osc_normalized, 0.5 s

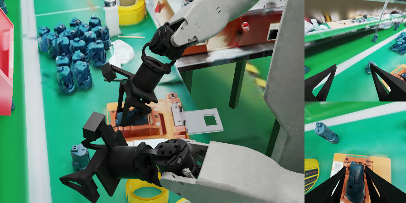R 447 13 57, 39 43 -81, 51 -84 -20, 49. L 447 238 143, 93 -1 -37, -1 -100 0, 89. Camera 149 657 755, 24 -69 -68, -94 -33 0

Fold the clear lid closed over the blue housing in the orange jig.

[0.019, 0.003, 0.184, 0.041, -0.253, -0.041, -0.34, 0.000, 0.000, 0.000, 0.000, 0.000, 0.000, -0.98]
